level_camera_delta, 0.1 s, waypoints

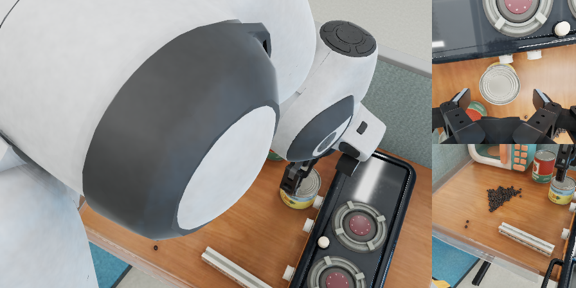R 154 757 417, -1 100 0, -58 -1 -82, 85. Camera 851, 0 85 53, 100 0 0

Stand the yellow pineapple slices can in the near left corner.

R503509502500500500500
